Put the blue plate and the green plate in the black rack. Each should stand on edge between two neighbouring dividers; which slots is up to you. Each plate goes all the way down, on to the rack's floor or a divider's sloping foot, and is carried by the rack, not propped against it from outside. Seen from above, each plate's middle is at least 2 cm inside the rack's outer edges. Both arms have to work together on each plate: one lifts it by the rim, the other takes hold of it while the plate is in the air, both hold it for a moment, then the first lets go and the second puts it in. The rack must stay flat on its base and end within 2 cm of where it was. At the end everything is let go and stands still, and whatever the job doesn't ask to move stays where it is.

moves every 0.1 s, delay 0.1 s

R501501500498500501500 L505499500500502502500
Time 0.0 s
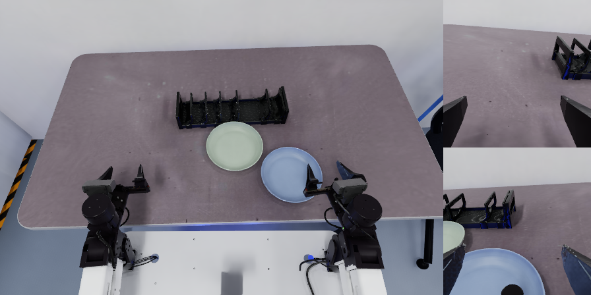C560 R568666339483516597598514515088 L417674338496524597600497505088

R501502499496500502500 L509499500501505504500
R502503498491500503494 L517498501501510509500
R502504498488500505494 L525497501501513513495
R503505498487500506492 L529495502502515515492
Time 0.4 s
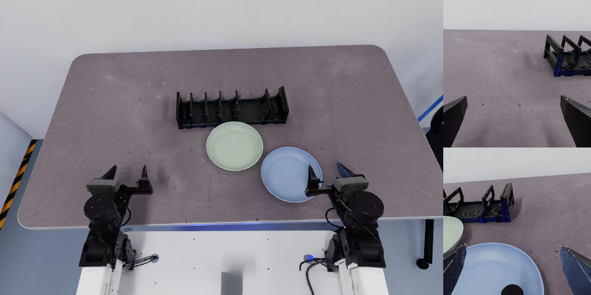C560 R569668339483526595598518512083 L424673339505524597600506493086

R502506497487500506495 L527494502503515515494
R502506497487500506494 L527491502504515515494
R502506497486500506495 L529490502504516515500
R502505497486500506493 L529487502504515515495
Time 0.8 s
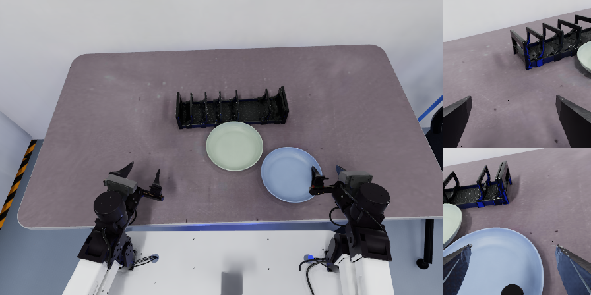C560 R571671338482539590596525508076 L435674340519526595594522476079

R502505497487499506495 L528483503506515515500
R502505497487499505494 L528480504507515514494
R502505497487499505500 L529480504506516514495
R502505497487500505493 L530480504506516513494
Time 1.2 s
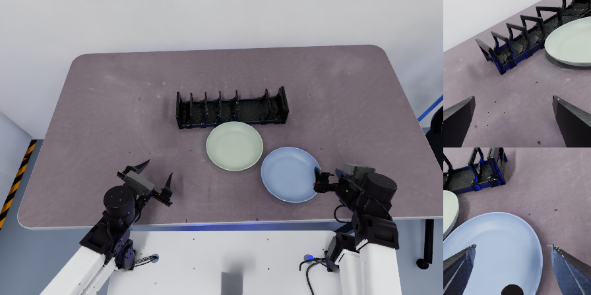C560 R572674338479554582594533503068 L447673340532530590581540458072

R502505496487500505495 L531481504506517513500
R502505496487500505494 L532482503506517513494
R502505497487499505500 L532482503506517513500
R502505497486499505493 L532483504505517513495
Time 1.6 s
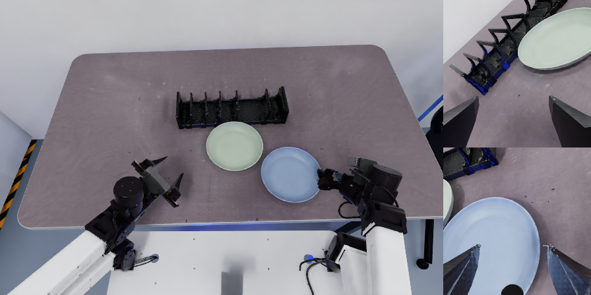C560 R574678337476566571592539495060 L459671340544535583562555444065

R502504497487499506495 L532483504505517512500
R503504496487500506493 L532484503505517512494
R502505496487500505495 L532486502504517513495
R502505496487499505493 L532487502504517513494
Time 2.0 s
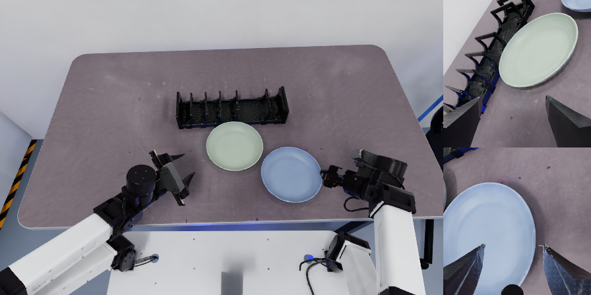C560 R575681336471576558589544487052 L472669341554541573538566435059

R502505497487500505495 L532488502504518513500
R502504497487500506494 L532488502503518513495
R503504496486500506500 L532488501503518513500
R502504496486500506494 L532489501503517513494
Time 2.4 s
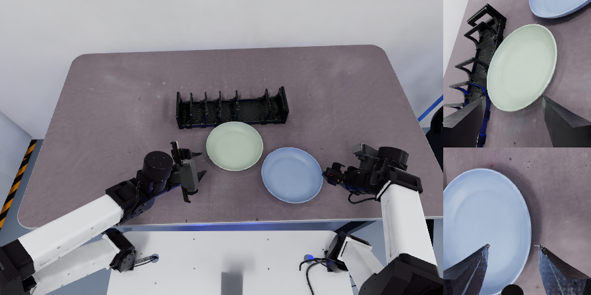C560 R576685335465583544586547479044 L484667341560551562511572431053

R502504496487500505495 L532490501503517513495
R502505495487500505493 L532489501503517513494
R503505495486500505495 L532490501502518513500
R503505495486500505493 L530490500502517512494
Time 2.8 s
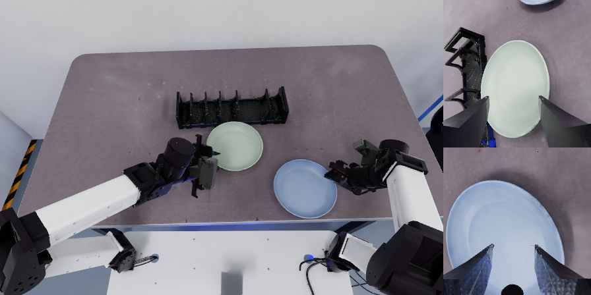C560 R577688334459587527582548470035 L498667340561562549480572434045

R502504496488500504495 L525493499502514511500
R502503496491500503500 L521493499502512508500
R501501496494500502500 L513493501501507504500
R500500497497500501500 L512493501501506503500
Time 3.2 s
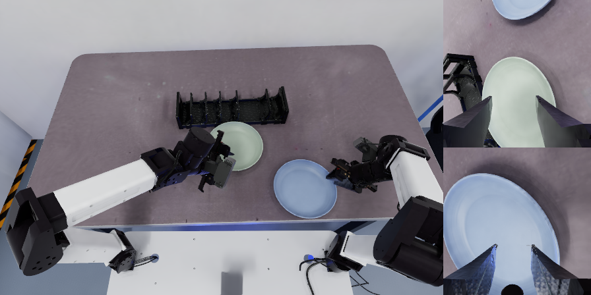C560 R578690333456588518581548465031 L505667339559569542463570438041

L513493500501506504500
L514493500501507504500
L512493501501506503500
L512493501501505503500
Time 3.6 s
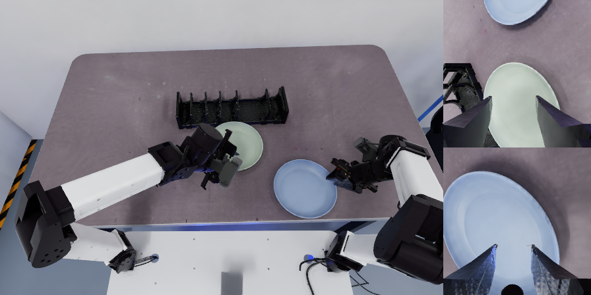C560 R578690333455588517580548464031 L508667339558572538455567441041

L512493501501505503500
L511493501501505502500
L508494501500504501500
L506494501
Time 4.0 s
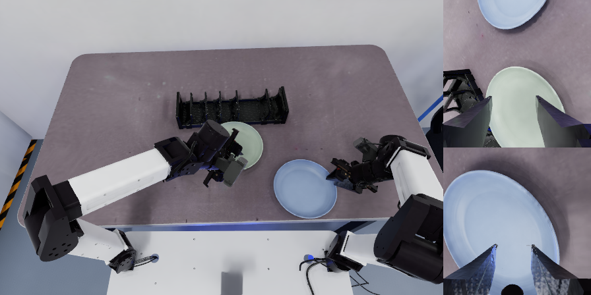C560 R578690332455588516580548464031 L511666339556574536449566444041

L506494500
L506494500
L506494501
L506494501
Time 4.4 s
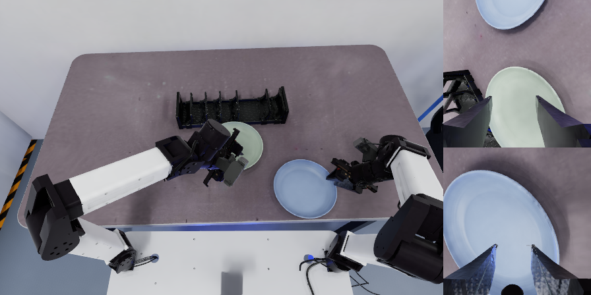C560 R578690332455588516580548464031 L511666339556575535448565445041

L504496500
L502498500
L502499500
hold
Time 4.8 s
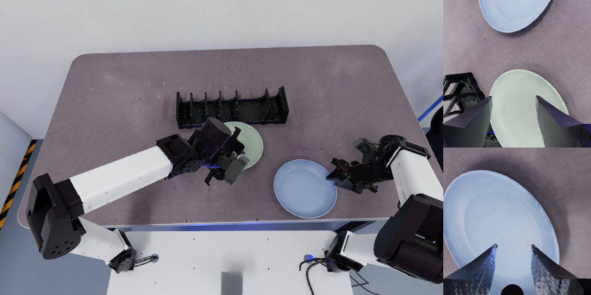C560 R578690332455588516580548464031 L512665339557574535448566445041

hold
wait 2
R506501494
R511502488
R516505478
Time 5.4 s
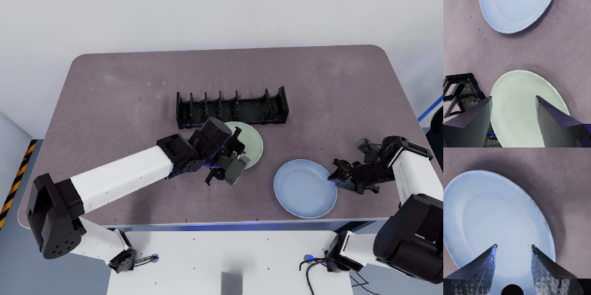C560 R580690331455588517580548463031 L513665339557574535448566445041

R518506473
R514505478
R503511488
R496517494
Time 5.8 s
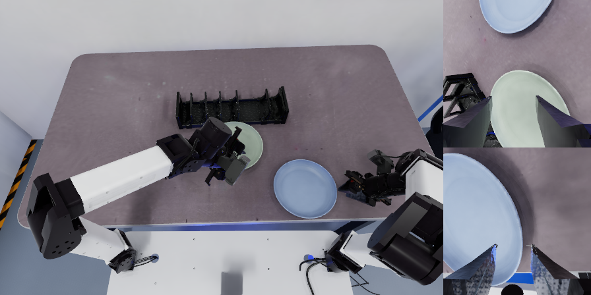C560 R586693323455588516580548463031 L513665339557574535448566445041

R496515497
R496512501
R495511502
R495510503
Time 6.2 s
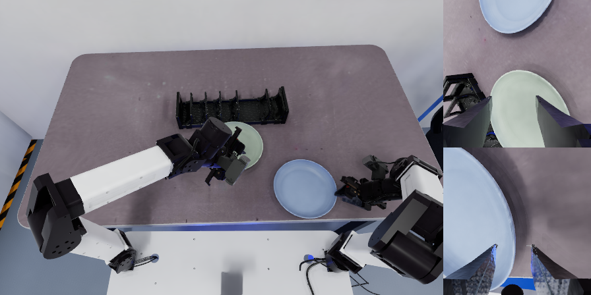C560 R584697322455588516580548465031 L513665339557574535448566445041

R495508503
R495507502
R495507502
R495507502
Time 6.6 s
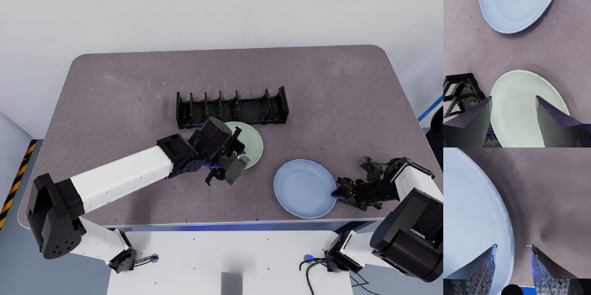C560 R583700323455588516581547465031 L513665339557574535448566445041

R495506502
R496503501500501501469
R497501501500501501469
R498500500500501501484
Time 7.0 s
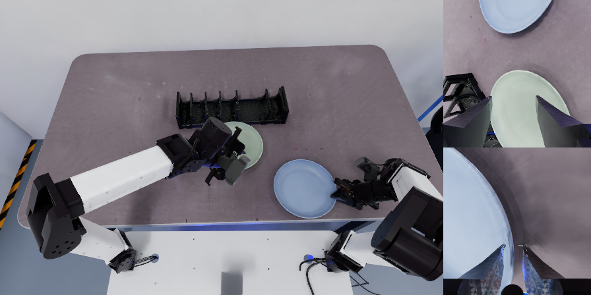C560 R582702323455588516581547465010 L513665339557574535448566445041

hold
R500502499
R500502499
hold
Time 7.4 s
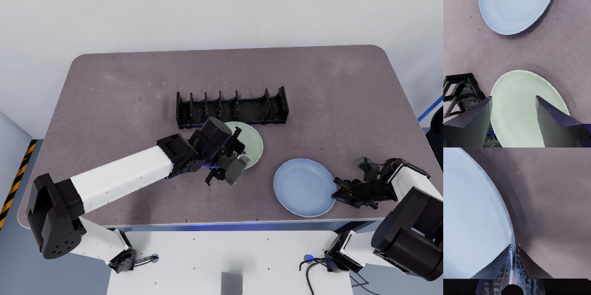C560 R582701324455588517580548465004 L513665339557574535448566445041

R500501498
hold
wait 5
R497491502
R494482505500500498497
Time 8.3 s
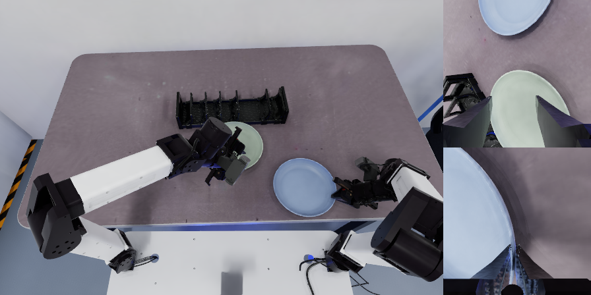C560 R581701324455588517580548464003 L513665339557574535448566445041

R483468516501502496497
R471459527502503495497
R462456536503505496497
R459460537502506496497
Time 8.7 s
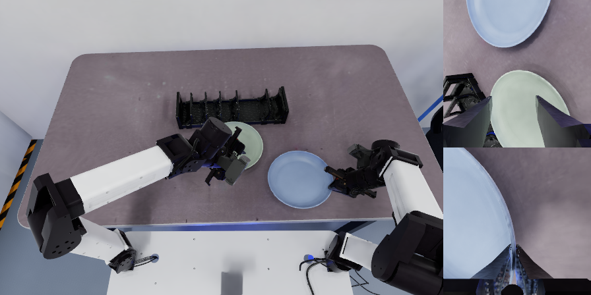C560 R576691329466593515585538464003 L513665339557574535448566445041

R458461538502506496497
R458462539502506495497
R458462538502506495497
R457463537502506495497
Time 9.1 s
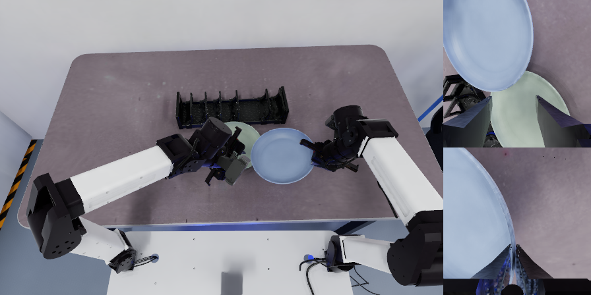C560 R562676344478596517588527461003 L513665339557574535448566445041

R473476522501504498497
R488490508
R497497501
R494496503502499504497
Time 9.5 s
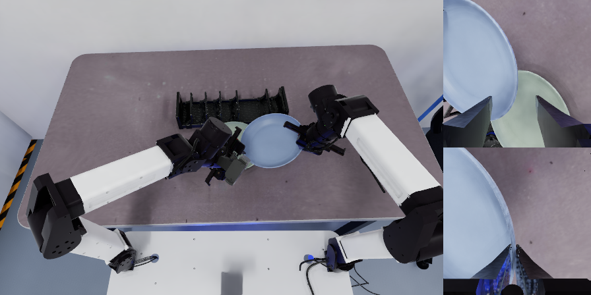C560 R555670350485597518587522456003 L513665339557574535448566445041

R493495504502499504497
R493495504502499504497
R494496503502499504497
R496497502501499503497
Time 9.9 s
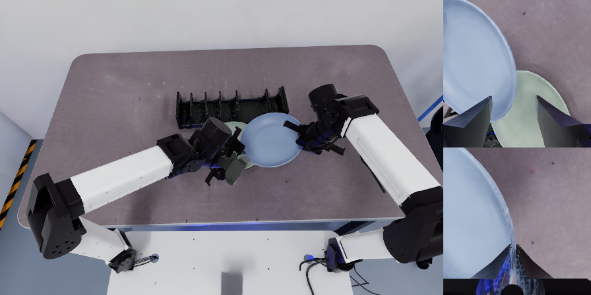C560 R554669351483597519587523457003 L513665339557574535448566445041

R498498501
hold
hold
hold
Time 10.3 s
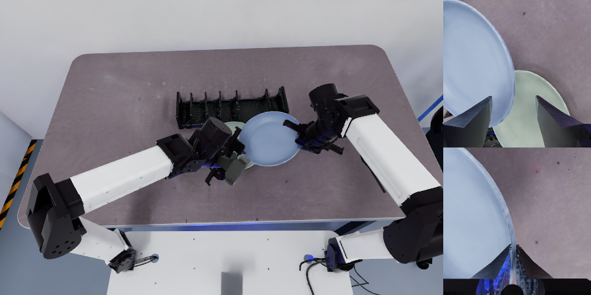C560 R553669351482596519587525457003 L513665339557574535448566445041

L503504502
L506507504499500498500
L510512506498500498492
L511514507498500498492
L510514507498500498500
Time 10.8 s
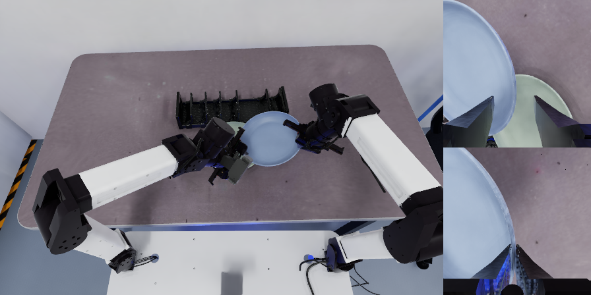C560 R553669351481596519587525457003 L515668340559574533448565445036

L507508506
L505506505500499498489
L505507504500499499489
L504508503499499500494
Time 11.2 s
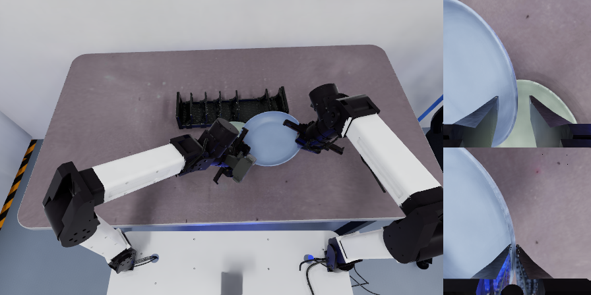C560 R553669351481596519587525457003 L518671342560573533450566445026

L504508502
L504506502
L505505503
L504504503
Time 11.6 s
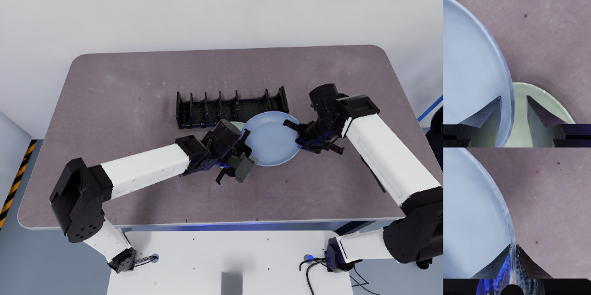C560 R553669351481596519587525457003 L520675343560574532449565444023

L503502502500499499477
L501500502500499499477
L501500501500499499491
hold
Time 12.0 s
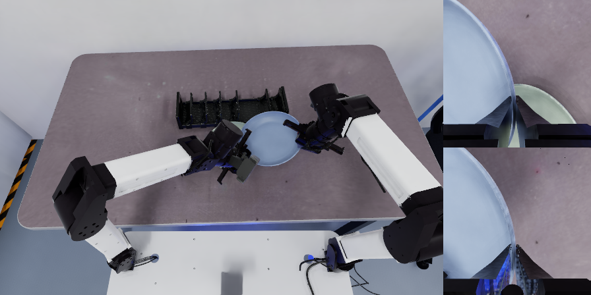C560 R553669351481596519587525457003 L521675343560573532450566444004

hold
hold
hold
hold
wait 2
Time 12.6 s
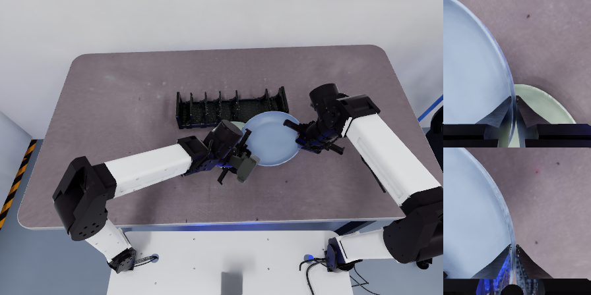C560 R553669351481596519587525457003 L521675343560573532450566444004

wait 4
R500500500500500500519
R500500500500500500519
R500500500500500500513
R502501500
R502501500 L500498500
